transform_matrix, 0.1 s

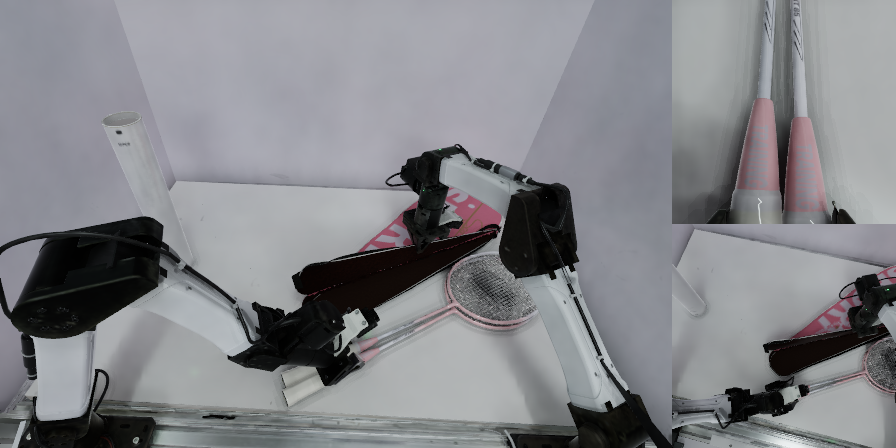R 440 -195 62, -1 0 -100, 90 44 -1, 2. L 172 -29 24, 33 -62 -71, -88 -48 1, 47. Camera -174 7 670, 75 1 -66, 3 -100 2
right matrix: -0.443 0.897 -0.009 0.440 0.897 0.443 0.000 -0.195 0.004 -0.008 -1.000 0.062; gripper: 0.002
left matrix: 0.347 -0.876 0.335 0.172 -0.621 -0.482 -0.618 -0.029 0.703 0.006 -0.711 0.024; gripper: 0.047

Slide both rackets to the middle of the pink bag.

right gripper: 0.000
left matrix: 0.355 -0.876 0.327 0.170 -0.637 -0.482 -0.601 -0.026 0.684 0.005 -0.729 0.019; gripper: 0.004
